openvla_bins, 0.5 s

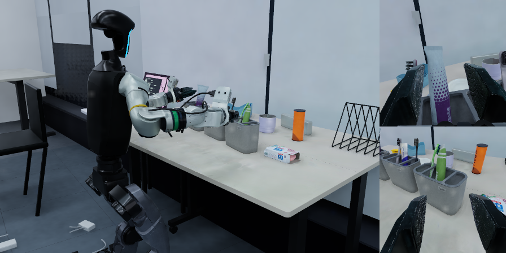R 137 -41 1183, 44 -9 89, 89 13 -43, 45. L 11 -168 1618, 90 -31 31, 41 35 -85, 40. Camera 450, -1 -96 -27

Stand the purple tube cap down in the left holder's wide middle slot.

128 128 128 128 128 128 141 127 127 128 128 128 128 129
